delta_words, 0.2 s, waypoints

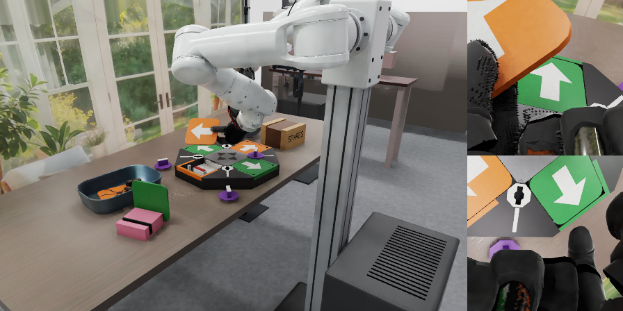R -26 302 1286, -64 64 -42, -6 -60 -80, 22, tips -6 -139 193, 4 -155 186, 0 -131 118, 8 -123 102, 20 -127 101. L -74 398 1172, -99 3 17, 14 69 71, 4, tips -17 154 184, -6 151 173, -19 132 96, -3 134 89, 8 132 78. Camera 550, 0 38 92, 100 0 0

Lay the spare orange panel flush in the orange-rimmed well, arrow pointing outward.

R right 19 up 14 away 14 tipaway 0 open 3t500500500i500501500r500500500l500500500 L left 3 up 4 near 2 tipnear 1 ccw 4 tipright 7 close 4t500500500m500500500
